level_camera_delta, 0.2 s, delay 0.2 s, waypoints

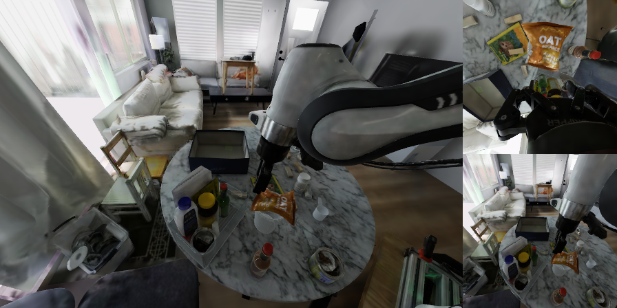R 101 353 310, -10 99 3, -28 0 -96, 82. Camera 601, 3 63 78, 100 -5 0

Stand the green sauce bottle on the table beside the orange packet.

R433508523498493491499
